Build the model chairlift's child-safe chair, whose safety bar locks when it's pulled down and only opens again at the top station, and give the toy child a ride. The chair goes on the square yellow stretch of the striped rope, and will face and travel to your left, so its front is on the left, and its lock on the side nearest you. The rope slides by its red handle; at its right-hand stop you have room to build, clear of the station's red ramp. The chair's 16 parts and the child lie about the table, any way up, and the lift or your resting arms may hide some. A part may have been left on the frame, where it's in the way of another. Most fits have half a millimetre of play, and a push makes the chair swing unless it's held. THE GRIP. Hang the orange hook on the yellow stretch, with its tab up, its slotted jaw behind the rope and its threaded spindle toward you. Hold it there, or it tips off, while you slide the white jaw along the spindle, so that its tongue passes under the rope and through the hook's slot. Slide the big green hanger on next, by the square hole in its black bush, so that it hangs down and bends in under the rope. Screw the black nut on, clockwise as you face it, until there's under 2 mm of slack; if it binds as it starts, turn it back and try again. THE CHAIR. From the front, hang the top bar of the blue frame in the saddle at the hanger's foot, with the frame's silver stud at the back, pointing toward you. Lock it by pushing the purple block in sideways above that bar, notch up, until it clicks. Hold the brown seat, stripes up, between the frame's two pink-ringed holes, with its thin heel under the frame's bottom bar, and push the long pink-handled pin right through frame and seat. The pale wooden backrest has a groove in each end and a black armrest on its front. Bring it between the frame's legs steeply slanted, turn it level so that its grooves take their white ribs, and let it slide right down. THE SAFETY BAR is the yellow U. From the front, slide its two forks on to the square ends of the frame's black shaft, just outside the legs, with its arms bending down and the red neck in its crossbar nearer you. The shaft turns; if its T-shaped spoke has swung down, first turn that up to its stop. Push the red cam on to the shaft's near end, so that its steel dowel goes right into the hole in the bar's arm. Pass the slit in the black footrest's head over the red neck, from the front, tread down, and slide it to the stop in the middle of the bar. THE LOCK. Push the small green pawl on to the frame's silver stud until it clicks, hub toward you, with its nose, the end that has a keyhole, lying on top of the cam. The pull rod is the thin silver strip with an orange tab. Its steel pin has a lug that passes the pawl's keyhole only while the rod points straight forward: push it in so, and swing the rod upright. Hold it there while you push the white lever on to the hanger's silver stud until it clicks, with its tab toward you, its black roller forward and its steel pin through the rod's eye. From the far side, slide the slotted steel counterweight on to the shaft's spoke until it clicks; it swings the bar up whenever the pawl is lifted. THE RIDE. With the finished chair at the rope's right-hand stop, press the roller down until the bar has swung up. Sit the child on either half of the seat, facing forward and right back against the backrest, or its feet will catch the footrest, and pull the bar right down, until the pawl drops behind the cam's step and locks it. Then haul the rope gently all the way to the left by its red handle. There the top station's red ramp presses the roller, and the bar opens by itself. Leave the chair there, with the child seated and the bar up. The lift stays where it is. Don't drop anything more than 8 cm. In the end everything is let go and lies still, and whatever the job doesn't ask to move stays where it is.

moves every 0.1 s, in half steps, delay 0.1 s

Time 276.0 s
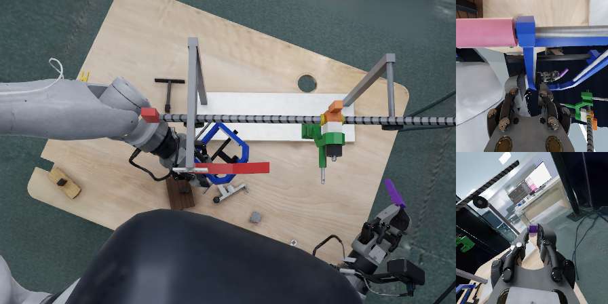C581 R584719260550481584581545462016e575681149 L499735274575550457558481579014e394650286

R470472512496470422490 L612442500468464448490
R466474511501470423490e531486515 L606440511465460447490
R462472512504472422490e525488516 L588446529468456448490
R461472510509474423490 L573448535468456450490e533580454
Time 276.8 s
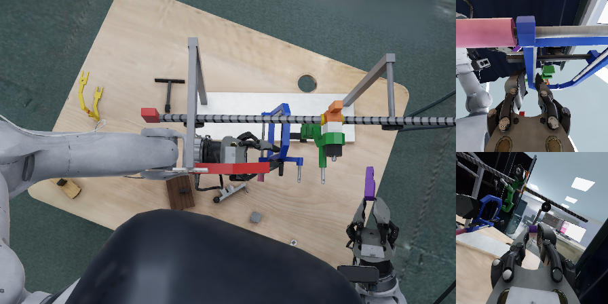C581 R563707264471454584583445498016e589675159 L531715284599484497502496600014e406674275

R451482503520468427490 L527496501
R453484502520470425490 L510498499
R456484499518472427490e538454511
R456484499517472429490e536450505
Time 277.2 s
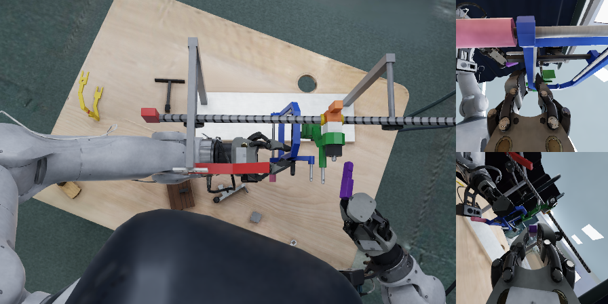C581 R551705263432471568543410504016e597668163 L534715284599483499501496600014e409676274

R465486499513476439490
R471486499513478447490
R479488499510484460490
R484488502507490471490
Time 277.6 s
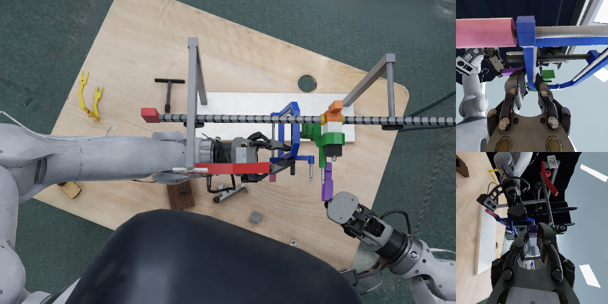C581 R544704262416496554506400501016e602661164 L534715284599483499500496600014e409676274

R492492502505494486490
R499492502
R503496503
R503498503
